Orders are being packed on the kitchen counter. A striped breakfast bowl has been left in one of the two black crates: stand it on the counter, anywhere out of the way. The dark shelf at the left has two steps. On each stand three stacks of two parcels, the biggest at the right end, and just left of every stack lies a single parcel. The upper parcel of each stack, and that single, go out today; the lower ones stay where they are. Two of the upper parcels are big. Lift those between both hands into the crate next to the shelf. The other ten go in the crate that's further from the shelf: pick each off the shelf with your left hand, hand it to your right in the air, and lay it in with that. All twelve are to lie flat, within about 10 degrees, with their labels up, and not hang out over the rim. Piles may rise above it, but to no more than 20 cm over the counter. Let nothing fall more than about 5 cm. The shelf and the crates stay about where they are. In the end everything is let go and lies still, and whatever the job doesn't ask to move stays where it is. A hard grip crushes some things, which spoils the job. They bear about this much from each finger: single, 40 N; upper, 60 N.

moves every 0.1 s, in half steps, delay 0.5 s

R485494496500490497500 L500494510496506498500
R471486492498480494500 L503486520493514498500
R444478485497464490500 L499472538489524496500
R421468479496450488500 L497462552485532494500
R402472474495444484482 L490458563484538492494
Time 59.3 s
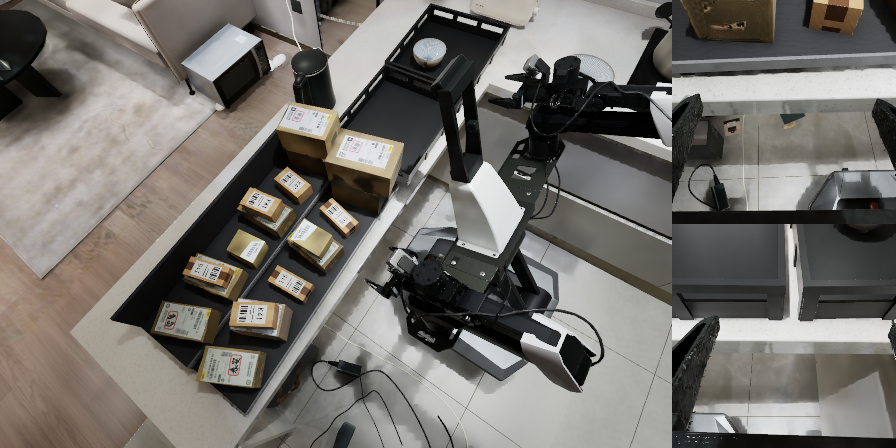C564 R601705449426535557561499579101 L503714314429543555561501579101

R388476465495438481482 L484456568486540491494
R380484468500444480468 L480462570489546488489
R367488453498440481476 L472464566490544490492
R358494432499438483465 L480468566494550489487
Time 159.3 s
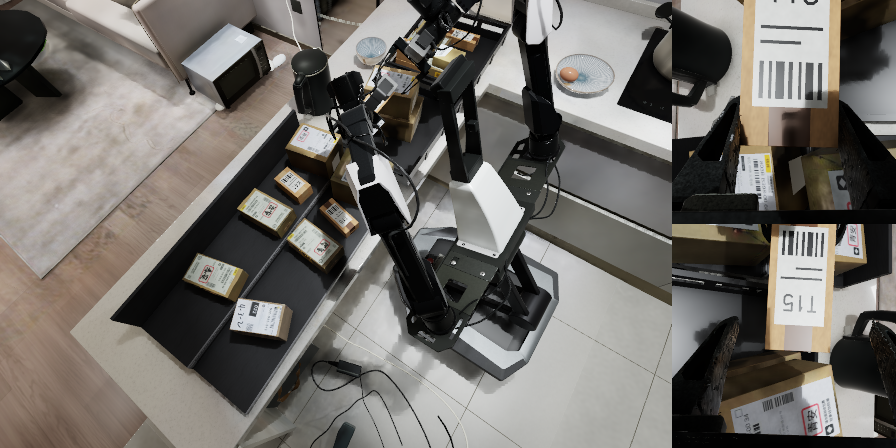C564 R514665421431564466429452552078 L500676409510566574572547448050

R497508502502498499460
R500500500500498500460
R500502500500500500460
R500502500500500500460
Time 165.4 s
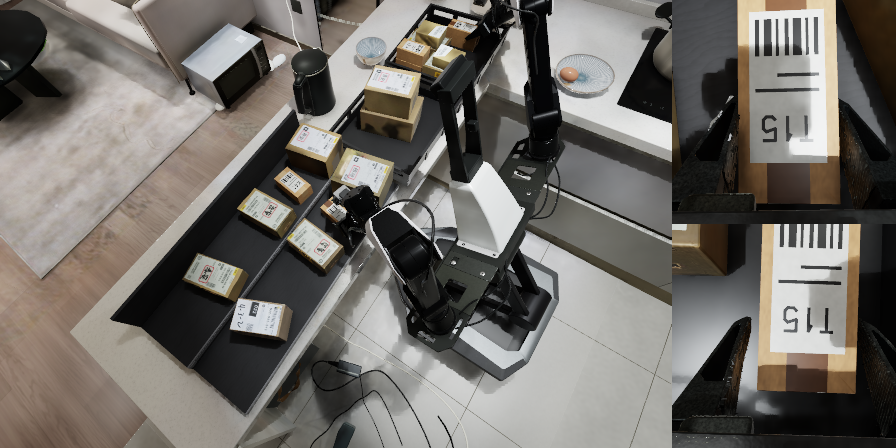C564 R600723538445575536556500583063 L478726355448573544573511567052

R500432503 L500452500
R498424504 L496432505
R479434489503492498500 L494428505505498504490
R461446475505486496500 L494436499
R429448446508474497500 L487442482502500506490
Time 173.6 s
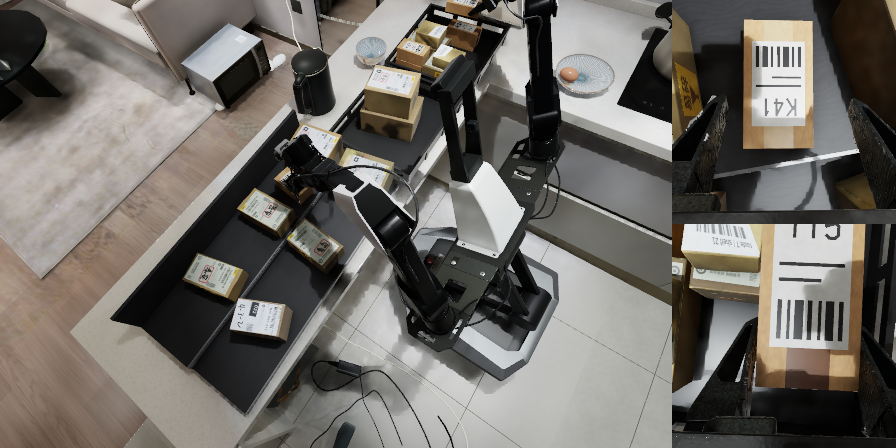C564 R598700536443574535552499586050 L447703377451573547569500573071

L499504498
L499504498
hold
hold
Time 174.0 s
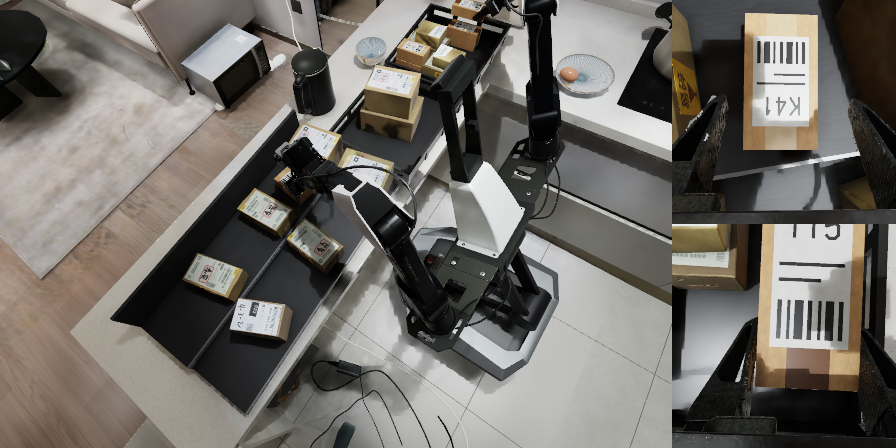C564 R601704537444575536554500584050 L447704377451573546568500573071

hold
hold
R498528501498500501490 L504530495492500493500
R497556502496500501490 L506558491486498488500
R496568498 L506566491487498490495
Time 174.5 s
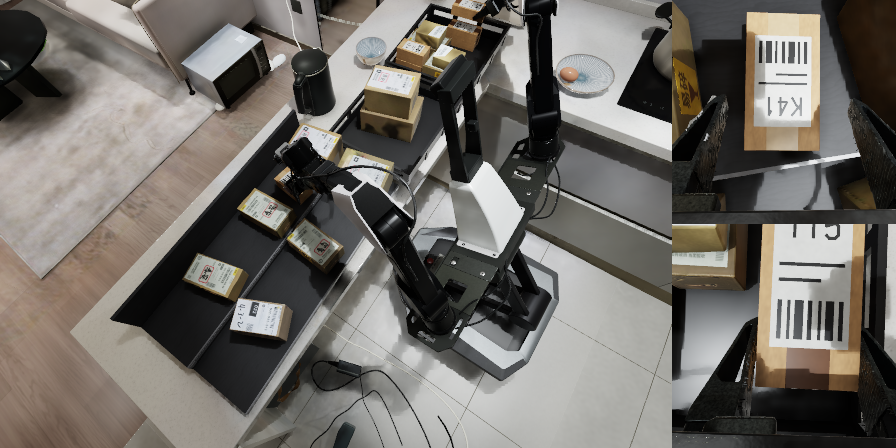C564 R601704537444575536555500584050 L447705377450574546568500573071

R498562497 L504560495492500493495
R499536496498498501515 L500530497498500497460
R499514496500498500515 L500510500500500500460
R500502500500500500512 L501500502501502502460
L501498502500502500460
L500498500500500500460
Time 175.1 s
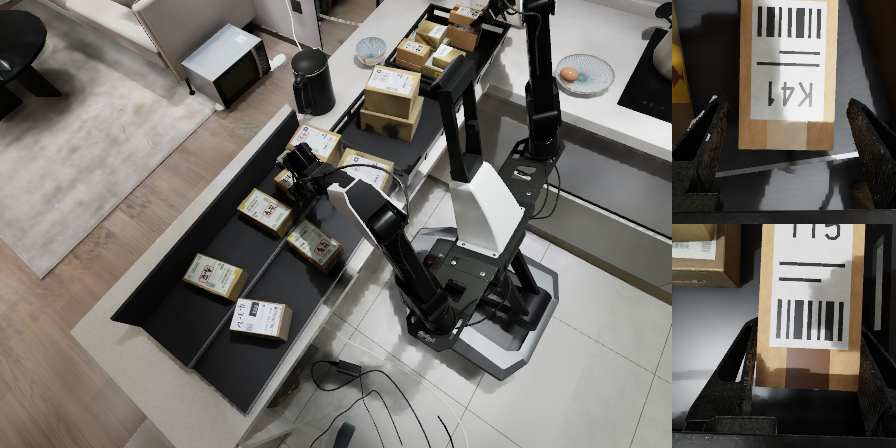C564 R600714538444575536555501584050 L447716376454580540567501574067

hold
hold
R499478498 L501482502
R498458501 L500464503
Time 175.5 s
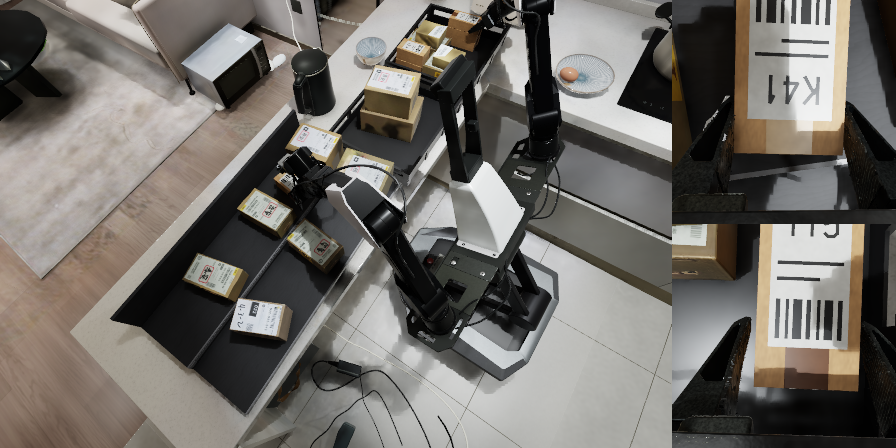C564 R601716538444575535555502584063 L447717375454580540567502574056

R498436504 L500436503
R501428504 L495410504
R487438492503494498500 L504396502504512509490
R473450481505490496500 L513400500504522515490
R439456453508478497500 L527412502503530518490
R410454428509468496500 L534422509502536519490
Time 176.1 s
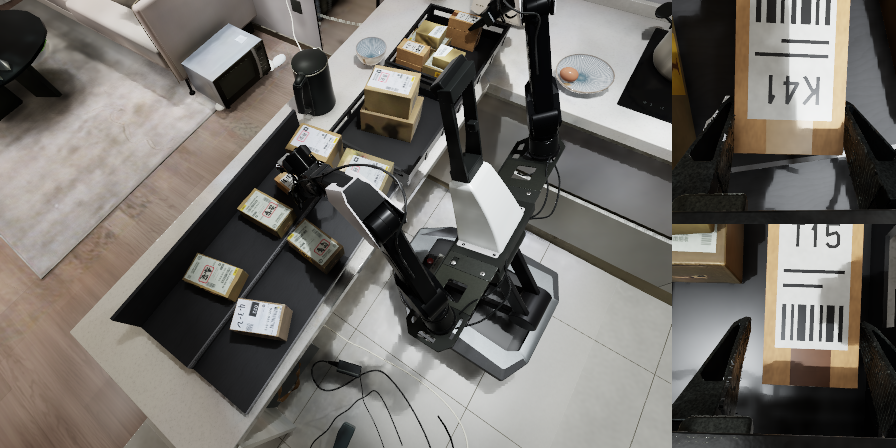C564 R600711538444576534555503584063 L448714374456582537567502574056

R393452403511460494506 L545436523501540517490
R393452393512458493506 L552446536499544516490
R398454382511456494507 L562458548500546513490
R401452377512454496500 L567464555500548513490
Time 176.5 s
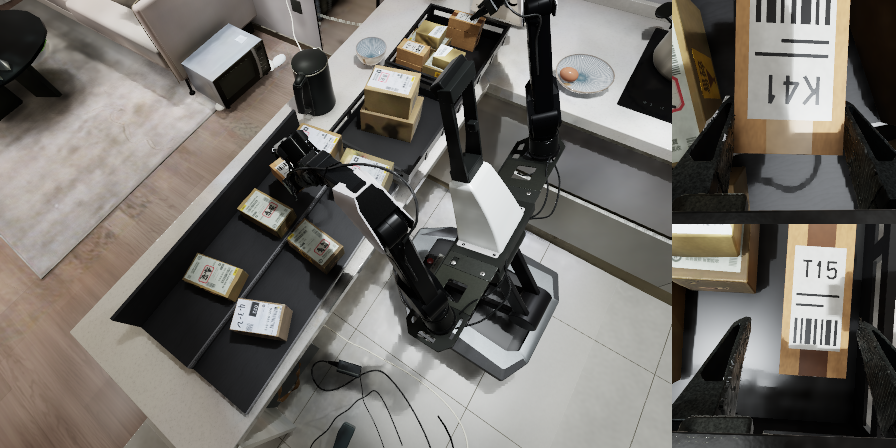C564 R595701534443576532549500587063 L449696374455578543576508565056

R407454375512454499505 L569468558500548513490
R410454372511454502500 L571472557498548511490
R412452371511454502506 L570478552498548511490
R414450370510452503505 L567478549498548511490
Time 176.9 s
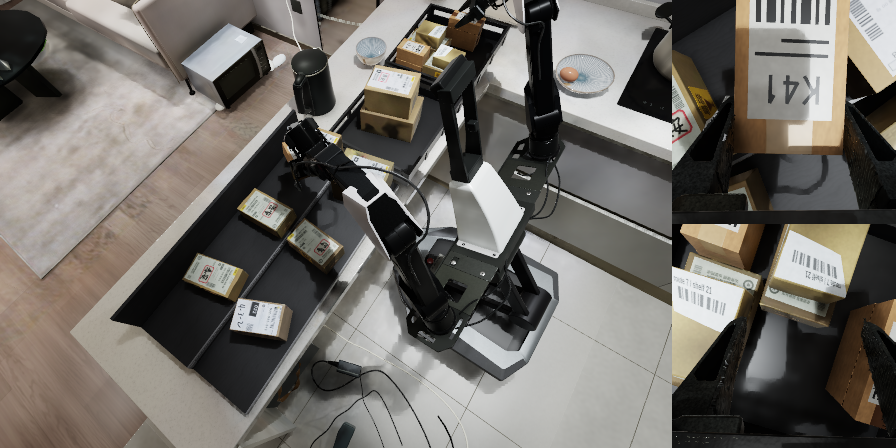C564 R578694518440577522526493596069 L458688379460575552589518542056

R413446373510450507506 L565476543500548513490
R413444375512448509500 L565474539502548513490
R414446374511448512505 L564476534504546515490
R413450373511446514500 L563474533504546515490
